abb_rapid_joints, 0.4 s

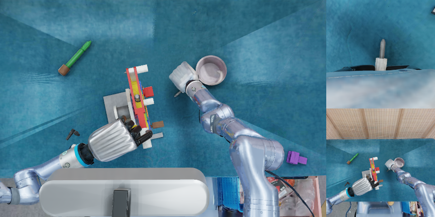R joints 84 -92 -8 -57 -36 13 -26, 495 -109 36, -27 -6 -96, 73 64 -24, 17, tips -14 95 110, -33 107 139, -35 76 91, -47 74 74, -61 70 60. L joints -37 -67 -19 -116 -67 -61 -156, 305 17 343, 14 -69 -71, 17 -69 70, 21, tips 7 96 115, 30 111 144, 31 83 91, 43 84 73, 56 79 58. Camera 235 -33 1152, 16 0 -99, 1 -100 0
T_ROB_R: MoveAbsJ [84.0,-92.0,-8.4,-57.4,-36.2,13.5,-25.8], vmax, fine, tool0;
T_ROB_R: g_MoveTo 17.3;
T_ROB_R: Set_thumb [-14.2,95.5,110.4];
T_ROB_R: Set_index [-32.6,107.4,139.3];
T_ROB_R: Set_middle [-34.7,76.2,90.9];
T_ROB_R: Set_ring [-47.1,74.2,74.3];
T_ROB_R: Set_little [-60.6,69.5,60.1];
T_ROB_L: MoveAbsJ [-36.9,-66.8,-18.6,-115.5,-67.3,-61.1,-156.2], vmax, fine, tool0;
T_ROB_L: g_MoveTo 21.1;
T_ROB_L: Set_thumb [7.3,96.0,115.0];
T_ROB_L: Set_index [29.6,110.5,144.0];
T_ROB_L: Set_middle [30.6,83.4,90.8];
T_ROB_L: Set_ring [42.9,84.4,72.6];
T_ROB_L: Set_little [56.4,78.9,58.2];

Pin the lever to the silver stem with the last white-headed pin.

T_ROB_R: g_MoveTo 0.0;
T_ROB_R: Set_thumb [-14.2,95.5,110.5];
T_ROB_R: Set_index [-32.5,106.6,139.0];
T_ROB_L: MoveAbsJ [-36.1,-68.8,-18.0,-114.5,-65.7,-61.1,-152.1], vmax, fine, tool0;
T_ROB_L: g_MoveTo 0.0;
T_ROB_L: Set_thumb [7.5,95.7,115.6];
T_ROB_L: Set_index [29.6,110.0,143.8];
